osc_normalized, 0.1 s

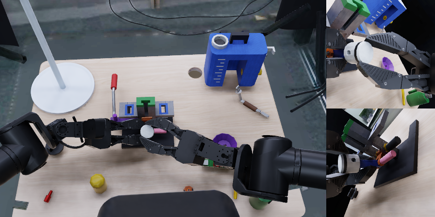R 442 18 123, 56 74 -37, -81 39 -45, 38. L 473 26 68, 23 -86 -45, -87 2 -49, 16. Camera 19 0 906, 54 -3 -84, -5 -100 0

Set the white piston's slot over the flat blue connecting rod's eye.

[0.000, 0.000, 0.000, 0.000, 0.000, 0.000, 1.00, 0.000, 0.000, 0.000, 0.000, 0.000, 0.000, 1.00]
